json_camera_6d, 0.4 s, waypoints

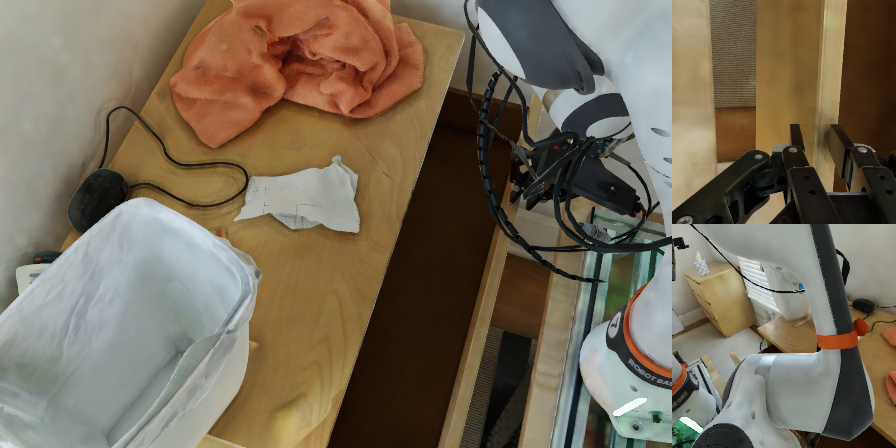R 302 -41 1210, -33 52 79, -91 -40 -12, 25. Camera 991, 0 -50 -87
{"arm": {"position": [0.302, -0.041, 1.210], "rotation": [-0.254, 0.757, -0.602, -0.910, -0.397, -0.115], "gripper": 0.025}}

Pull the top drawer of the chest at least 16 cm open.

{"arm": {"position": [0.311, -0.041, 1.207], "rotation": [-0.260, 0.757, -0.599, -0.922, -0.380, -0.081], "gripper": 0.024}}
